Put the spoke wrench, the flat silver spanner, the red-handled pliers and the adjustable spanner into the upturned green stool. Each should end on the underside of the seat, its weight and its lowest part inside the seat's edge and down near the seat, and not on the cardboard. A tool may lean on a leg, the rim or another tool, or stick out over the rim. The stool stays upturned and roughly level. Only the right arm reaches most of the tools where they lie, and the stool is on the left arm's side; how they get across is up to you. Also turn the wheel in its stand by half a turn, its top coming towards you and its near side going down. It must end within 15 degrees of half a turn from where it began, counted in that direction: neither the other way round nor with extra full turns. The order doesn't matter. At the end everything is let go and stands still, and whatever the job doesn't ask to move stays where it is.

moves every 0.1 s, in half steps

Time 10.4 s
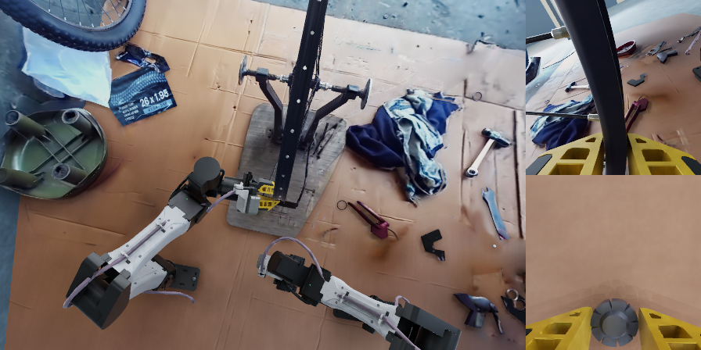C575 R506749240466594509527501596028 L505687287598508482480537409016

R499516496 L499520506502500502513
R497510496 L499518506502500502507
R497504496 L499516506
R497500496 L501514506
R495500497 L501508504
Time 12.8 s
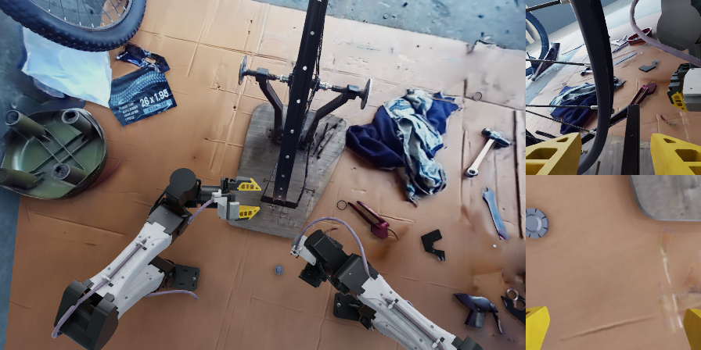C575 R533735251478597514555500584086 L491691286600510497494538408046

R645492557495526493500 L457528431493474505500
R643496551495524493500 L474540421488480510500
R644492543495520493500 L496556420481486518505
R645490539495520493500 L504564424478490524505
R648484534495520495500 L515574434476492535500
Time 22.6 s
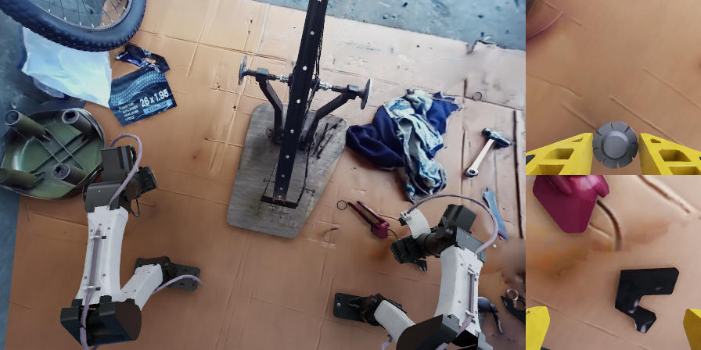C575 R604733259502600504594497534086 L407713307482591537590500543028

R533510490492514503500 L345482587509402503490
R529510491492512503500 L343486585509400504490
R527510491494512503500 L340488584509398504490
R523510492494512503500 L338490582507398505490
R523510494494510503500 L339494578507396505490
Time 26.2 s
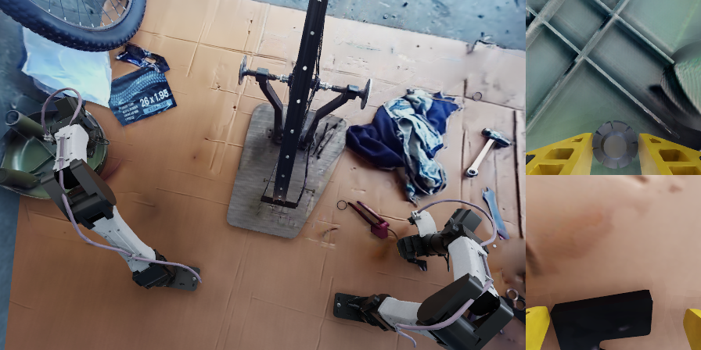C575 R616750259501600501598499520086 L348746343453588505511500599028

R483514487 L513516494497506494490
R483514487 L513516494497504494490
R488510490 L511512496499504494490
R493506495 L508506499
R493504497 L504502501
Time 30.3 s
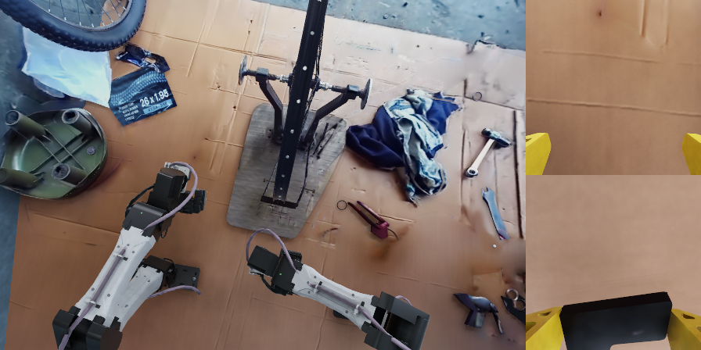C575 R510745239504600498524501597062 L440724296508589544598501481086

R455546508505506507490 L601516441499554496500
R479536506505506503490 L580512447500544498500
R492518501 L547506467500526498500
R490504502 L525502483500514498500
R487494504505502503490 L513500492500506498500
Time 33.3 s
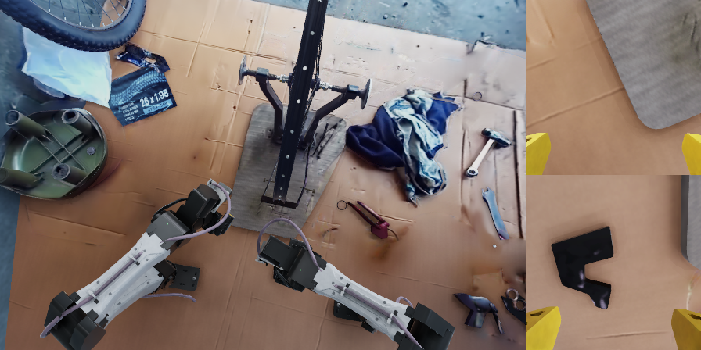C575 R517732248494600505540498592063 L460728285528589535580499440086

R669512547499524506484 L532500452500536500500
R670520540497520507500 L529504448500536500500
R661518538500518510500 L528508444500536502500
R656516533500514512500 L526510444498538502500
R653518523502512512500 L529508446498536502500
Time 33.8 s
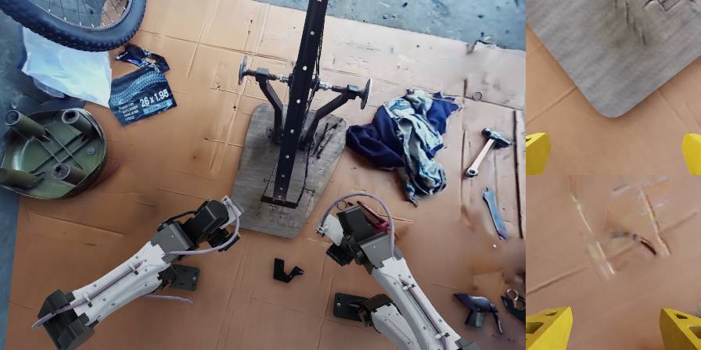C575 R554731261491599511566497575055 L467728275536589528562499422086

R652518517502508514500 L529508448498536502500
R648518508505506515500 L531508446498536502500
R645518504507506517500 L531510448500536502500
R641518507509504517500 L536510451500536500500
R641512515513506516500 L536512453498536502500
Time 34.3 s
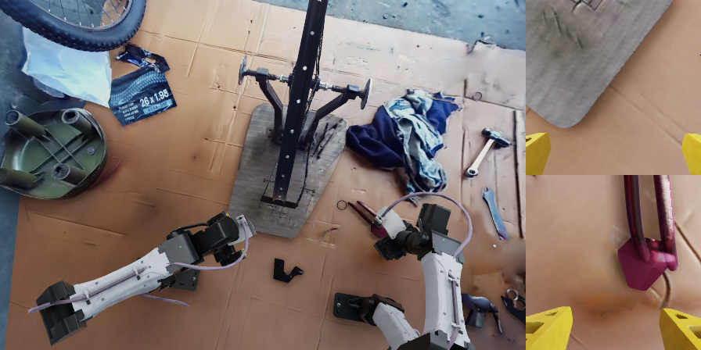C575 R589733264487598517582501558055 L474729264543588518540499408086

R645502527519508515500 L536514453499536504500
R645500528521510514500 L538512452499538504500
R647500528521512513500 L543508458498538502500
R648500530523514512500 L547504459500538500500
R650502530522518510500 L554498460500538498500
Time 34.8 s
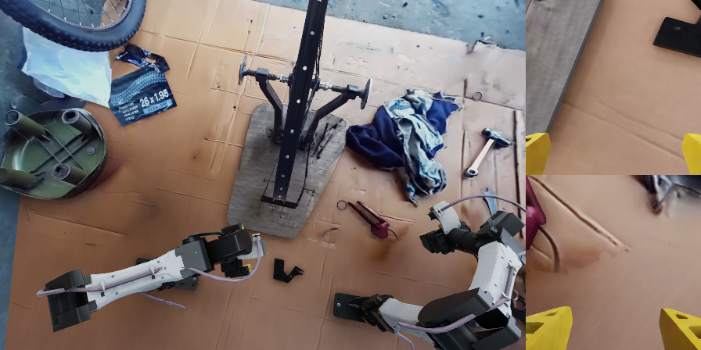C575 R624733269486595529591501542055 L481733255543590506516499401086

R649504528523520512500 L560490461501538496500
R649504526521524513500 L560488463501538496500
R651504525523526512500 L558490463499538496500
R651506525522526510500 L555490466499534496500
R651508525523530512500 L551490466499532496500
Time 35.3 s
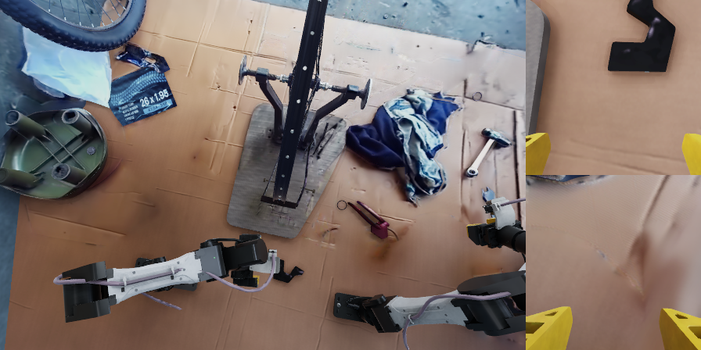C575 R656732274491591540597498526055 L489734248543590496494498400086

R645510525521530513500 L546490471499528496500
R640510523521532513500 L544490476501526496500
R607512519518526511500 L539490479501522496500
R578514514516520511500 L535488481499520496500
R536514508512512512500 L528488489499512496500
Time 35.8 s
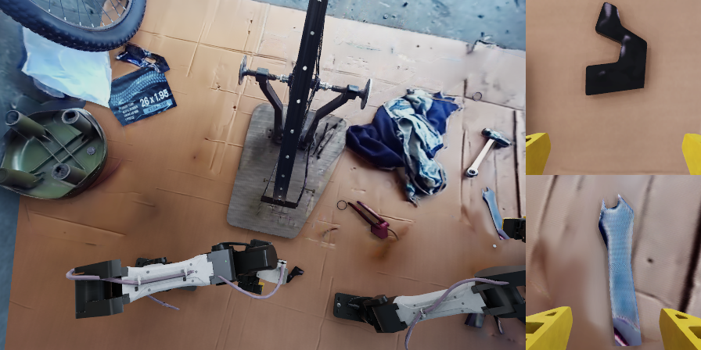C575 R685732278498587549600498507055 L494735244542590489478498402086

R514516508510506510500 L524488496499508496500
R498518502508504511500 L518488499
R496520501506502509500 L518488501
R496522501506502509500 L518488501
R496522501506502509500 L518488501
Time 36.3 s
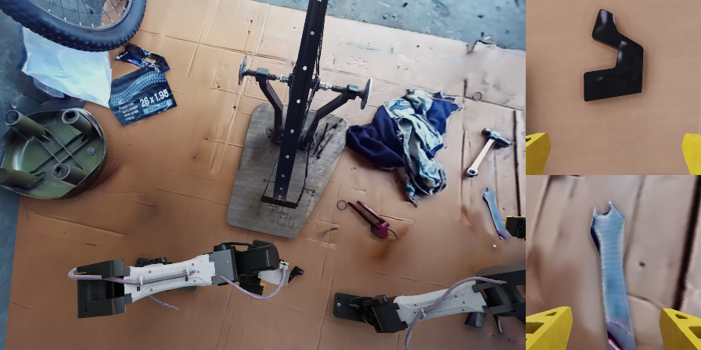C575 R686731279498586551600499505055 L496734243543590488476499403086

R496522499504502509500 L514492499
R495520497501500508500 L506496501
R498514498
R498506500
R498498500
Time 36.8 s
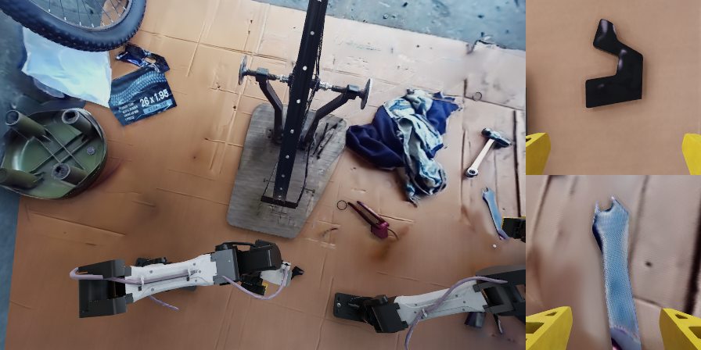C575 R686734278495585552600503504055 L497733243544589487475499403086

R500492500
R500494500
R500494500
R502492500
R502494500
R502494502
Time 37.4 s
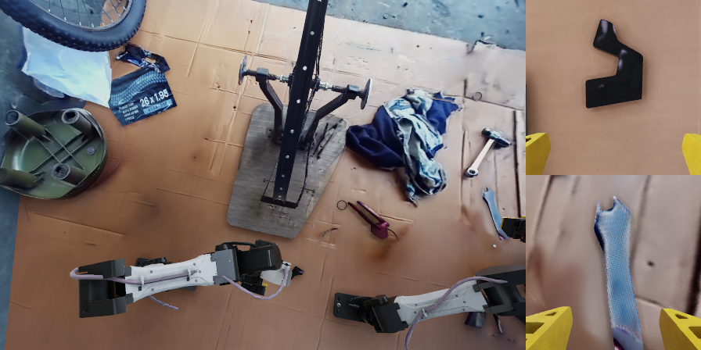C575 R686734278495585552600504504055 L497733243544589487475499403086

R504494501
R504494501
R502494502
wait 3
R497528509 L516526497
R495556517 L531554492500504502500
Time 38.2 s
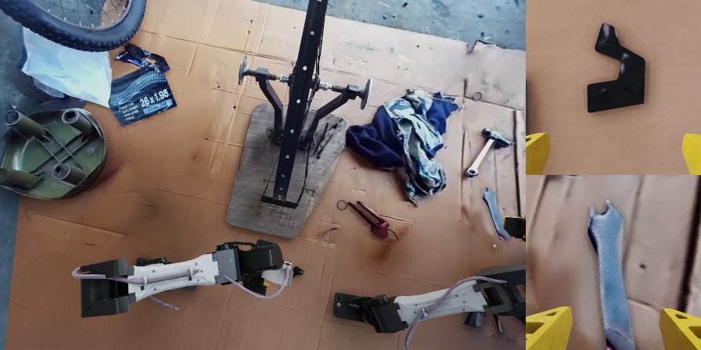C575 R688735279498584554600500505055 L499735243545589488475499403086

R486586523 L535582490
R473602529496502509500 L528594485501504506500
R475590529496502509500 L516582487
R476584523494504513500 L498572490499500508500
R479566508492504514500 L485548495499498508500
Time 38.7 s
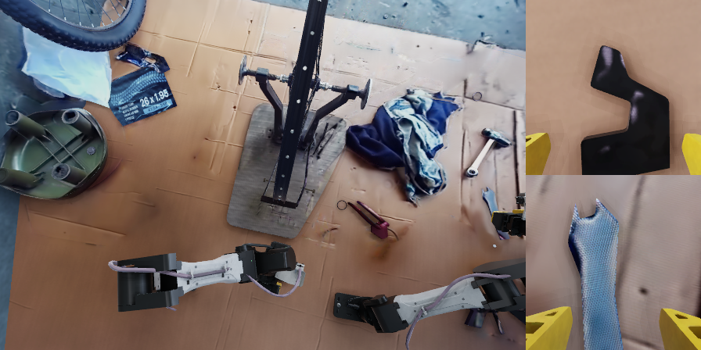C575 R688746285500584555600497506055 L508748242546588486472500404086

R480554500492504514500 L479532496499498508500
R481540497494504511500 L477522496501498506500
R484534499496504509500 L479520496501498506500
R484534499496504509500 L477522496501498508500
R482532499494504509500 L477520496501498508500
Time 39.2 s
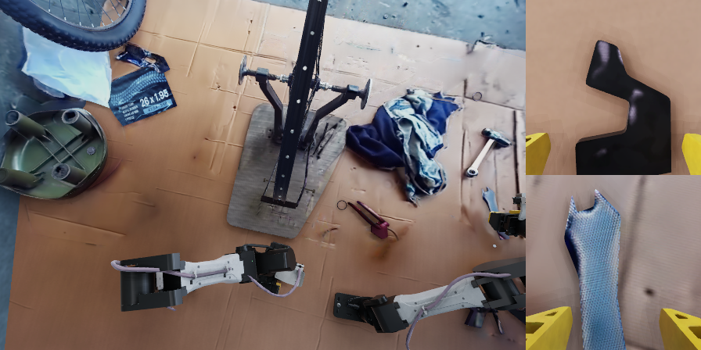C575 R688748284499584554600498505055 L508750242545588486472499404086

R484528499496502509500 L482516499501498506500
R488520500497502505500 L490510502
R491514497 L496506501
R498506498
R495506495
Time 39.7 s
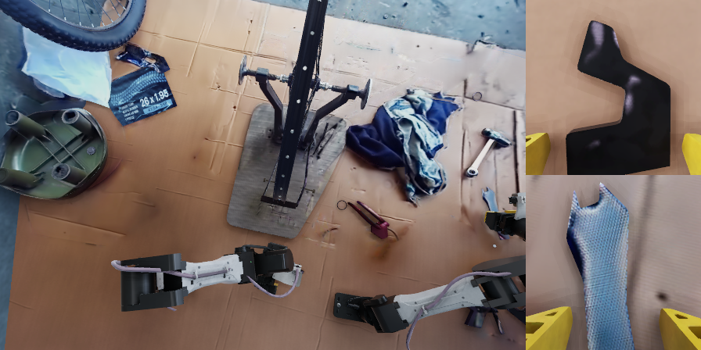C575 R686751285498584554600500504055 L506752241543589487473499404086

R495506495
R495506495
R495506495
R495506495
R495506497
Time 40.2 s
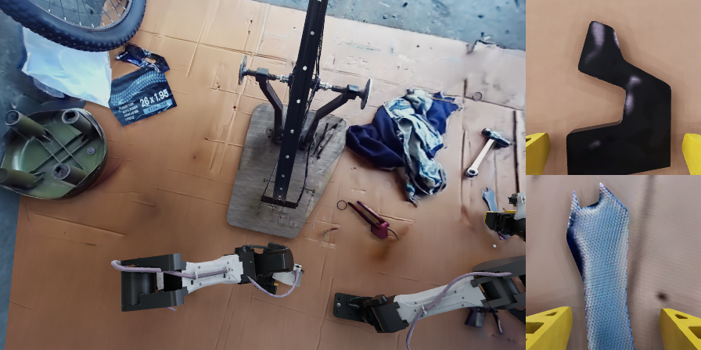C575 R686751285498584554600500504055 L506752241543589487473499404086

R497506496
R497506496
R497506496
R497504496
R498504498
R498504498
R498504498
R498504498
R498504498
R498504498
R498504498
R498504498
R498504498
R498504498498500502460 L498500500500500500460
R498504498498500502460 L498500500500500500460
R500504500498500502466 L498500500500500500460
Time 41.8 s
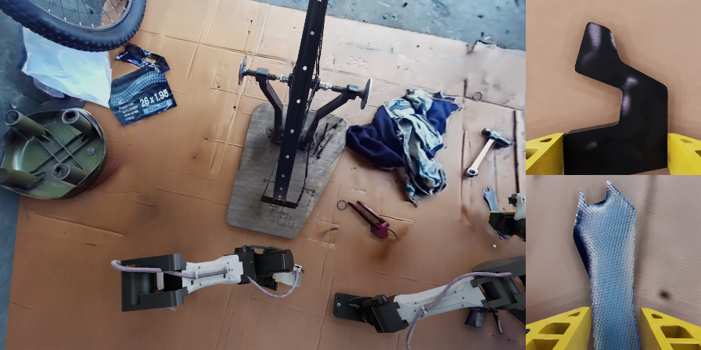C575 R686751285498585553600500504030 L506752241543589487472499404062

R500504500500498500471 L498500502500500500460
R500472502500498500471 L498466502500498500460
R500440502500498500471 L496430503500498500460
R478404502501494496490 L477390520500480498490
R470370512508488486490 L473356540502464487490
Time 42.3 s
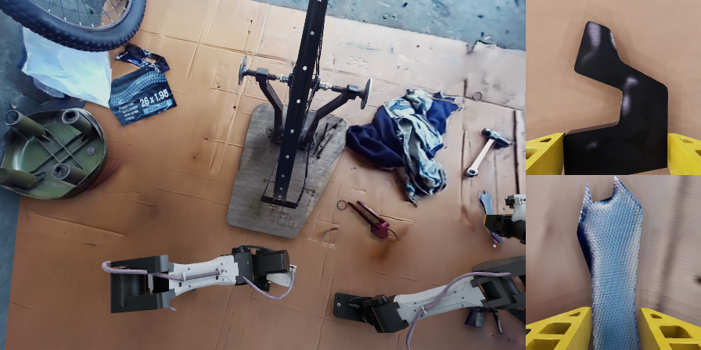C575 R679750282488587547599511503029 L497746241533593487476495403063

R431370514513478481490 L458356569506438477490
R404374519518470476490 L438376593508416476490
R384390521522462474490 L406408607507402482490
R376410521522460476490 L380438609504396491490
R373424519524460477490 L381442615504394491490
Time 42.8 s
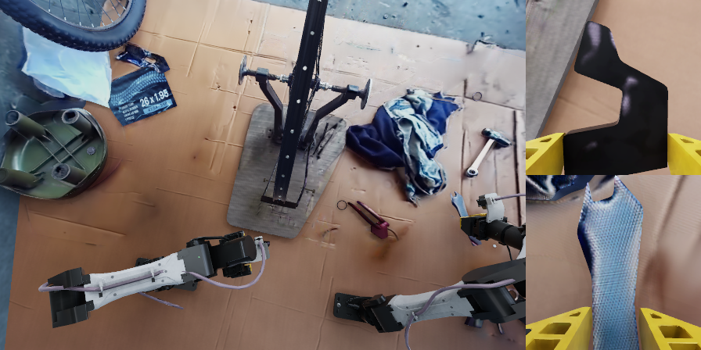C575 R651742279479588542597513520029 L478729255539592510528499404063

R373430519525460479490 L386438620506394489490
R372430521525460481490 L388440622508396490490
R372432525527460483490 L386444622509398492490
R373436527527460483490 L383446619511400492490
R371440528528462485490 L381440619513400492490
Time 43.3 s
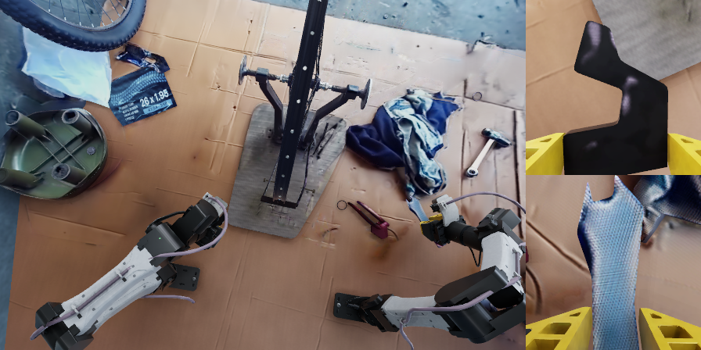C575 R618740276470588536589513543029 L453724277520593532584500446063

R369442528528462487490 L376438612517402491490
R367446526528464489490 L367442605517404493490
R367448526529466491490 L359454597514404498490
R365452527526468495490 L355460595512404500490
R363454527524472498490 L353460596514404501490
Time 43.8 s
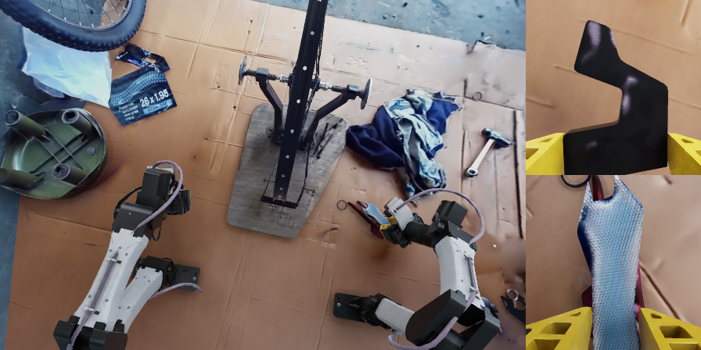C575 R586738275463588530574509566029 L426722295495592538599501512063

R360456525524474498490 L351458596517404503490
R359456517522476500490 L346460595517402503490
R358458512521476502490 L342460594515400505490
R362460490517478505490 L338460592516396507490
R365460474518478507490 L336458593516394509490
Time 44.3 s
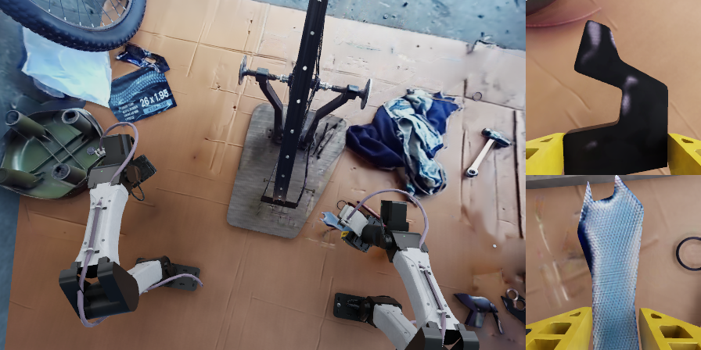C575 R556739269459589521556506583029 L399722313472593525572503569063

R370458456518478509490 L334458591516392511490
R371458450518478509490 L333458585514392512490
R370460446516480511490 L337460576513394514490
R366460445514480512490 L341460574513398516490
R364462445511482514490 L352478570515420516490
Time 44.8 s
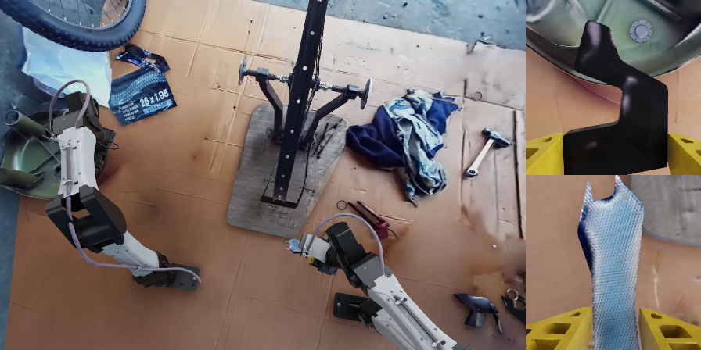C575 R530738252456589513533502594029 L370722332461592500517507598063

R362460446509484515490 L358496566517440517490
R371484448507494515490 L390534542513462514490
R376502455507502515490 L419564525508478513490
R409526478507508515490 L451580509506488511490
R448550491502512512490 L471586495499492508490
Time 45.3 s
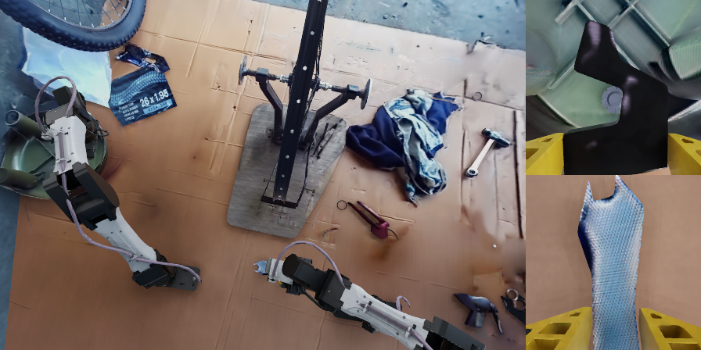C575 R509746239454588511523500597029 L355737342457590499498500600063

R473540507502510510490 L479572484495494505490
R475518511504506509490 L479550486497494507490
R472494513504502513490 L477516488499494508490
R479494510504502509490 L476496490499494508490
R500500500500500500490 L500500500500500500490
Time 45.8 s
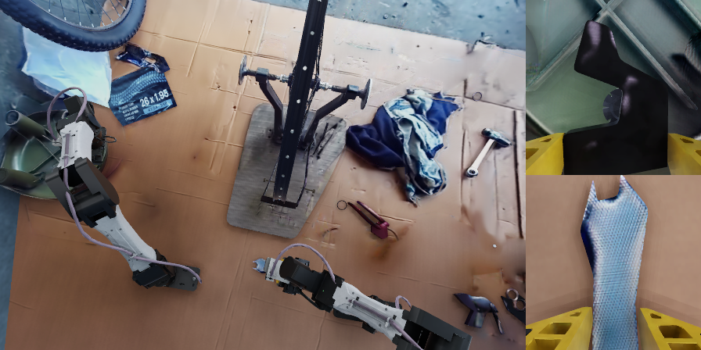C575 R508751239453587513527500596028 L355747341457590498497501600063

R500500500500500500490
hold
L495500497
L487498494498498502490
L480496491499496504490
L476494492499496504490
L470492489497496507490
L470492489499496506490
L472490493499496506490
L477486496499498508490
L479486498499498508490
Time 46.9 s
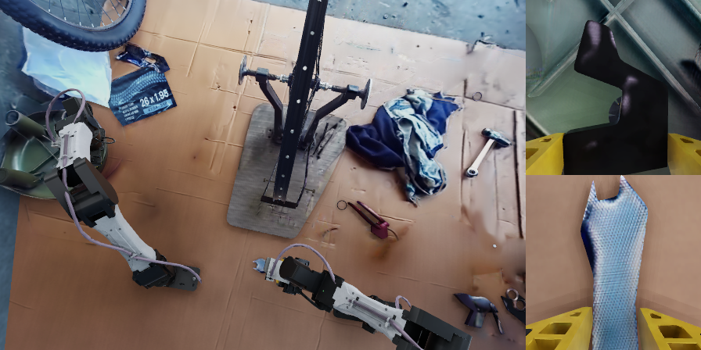C575 R508751239453587513527500596028 L353748340457590497496502600063

L479486498499498508490
L479486498499498508490
L479486498499498506490
L484486499
L489488504
L493488507
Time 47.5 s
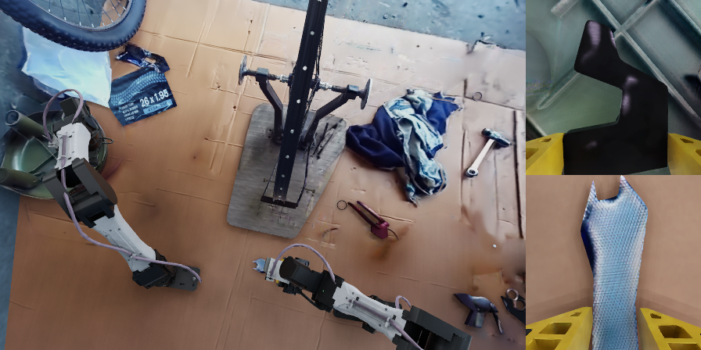C575 R508751239453587513527500596028 L351747339455589496494502600063

L497492507
L500496502
hold
hold
hold
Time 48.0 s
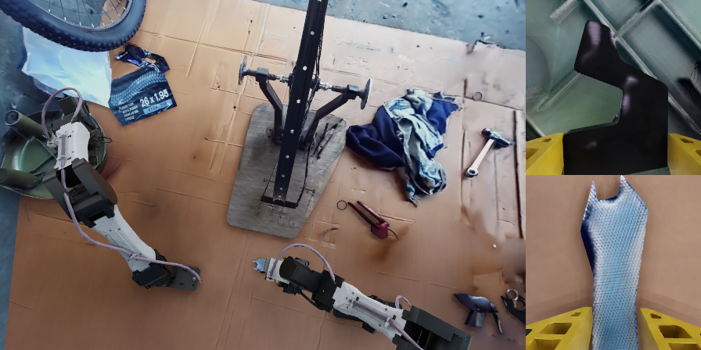C575 R508751239453587513527500596028 L351746340455589496495502600063

hold
R498498500500500500518 L502500502502500500514
R498498500500500500518 L502500502502500500511
R498484500500500502517 L502466500500500500513
R499472506 L502432502
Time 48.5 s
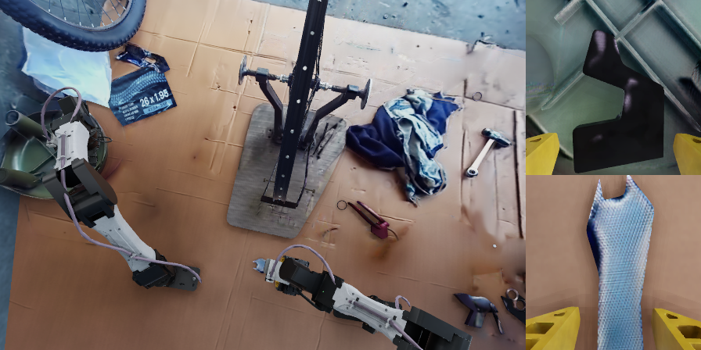C575 R508751238454588512526500597046 L351744339455589494494504600075

R497452509 L503386504504502501506
R488430512503502506500 L503354508509504503505
R482408522504502511506 L535356492511524504500
R472388536508502519506 L565362478515544505500
R475380551511504525505 L605404452511564504500
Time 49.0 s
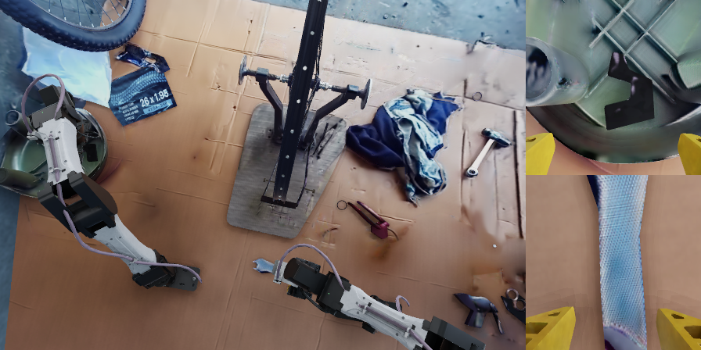C575 R518747236467594508530502595052 L354722335452588501505502600080

R486384559512506522500 L635450447504580501500
R505406562511504518500 L661490436497594496471
R511422563511504516500 L670506429493602495471
R518432564511502514513 L671504424495606495486
R520434565511500514513 L672498428499608496500
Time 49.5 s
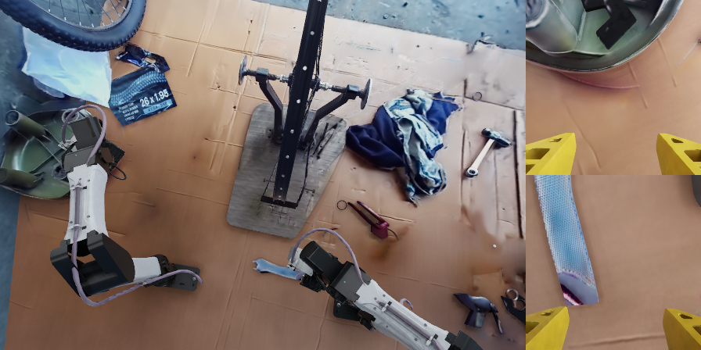C575 R530742243476597509542502591062 L383717319459587527558502581052

R521436569511498514507 L672502428502608498500
R521436571513498516500 L672506428502610498500
R523440573515496514500 L672510426501608496500
R526444575514496512500 L671512424499608496500
R528446578514496510500 L672516418499608494500
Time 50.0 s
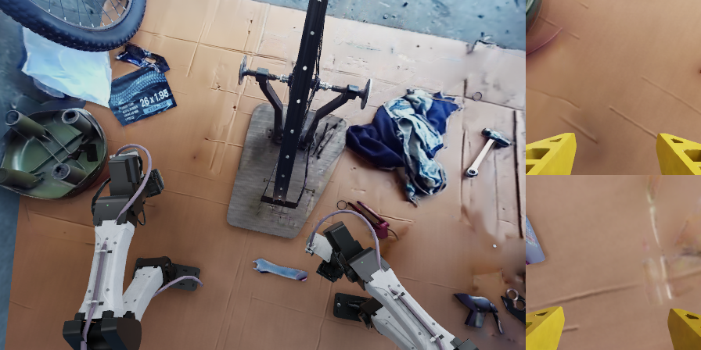C575 R542740250482598506550504587066 L411715305481586548594502533052

R533448579514498508500 L672518416499606494500
R537450583515498505500 L669520412499604494500
R540452584515498505500 L666524409499602494500
R546454587517498503500 L657532400497598492500
R551456588516498499500 L649538394495596495500
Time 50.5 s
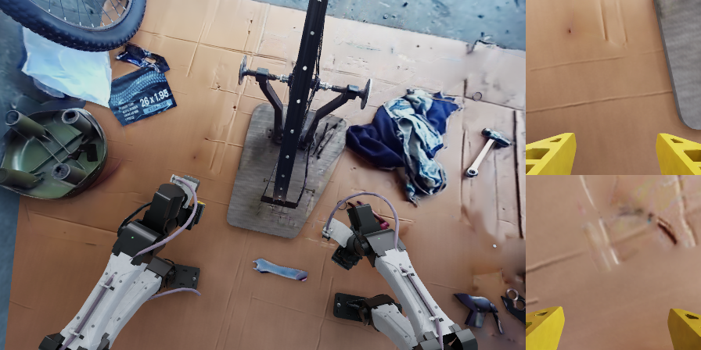C575 R556739258487599500558508581066 L446716287521584549590503457052

R555458592518500497500 L637544382493594495500
R559458591517500495500 L630548377495594495500
R563460590515500495500 L623550372495592493500
R565460592515502493500 L616554369493592495500
R565460592515502493500 L615560369492592499500
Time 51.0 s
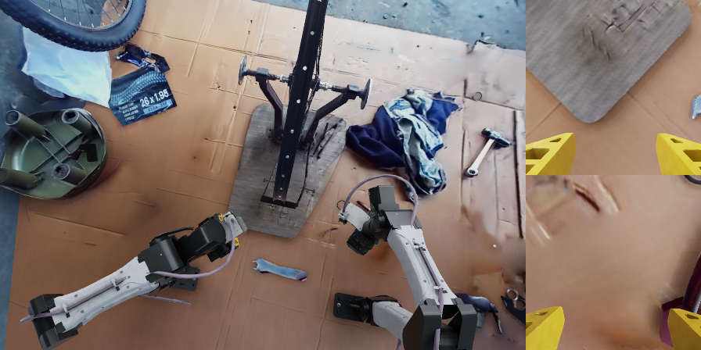C575 R570739267494600495564508576066 L473721266550582529546503411052

R565460590515502493500 L615562371492594501500
R560462587517502493500 L611566372491594504500
R555464581517500493500 L605562373491596504500
R546464573517500495500 L588544389492584501500
R539464568518498497500 L578520405491574496500
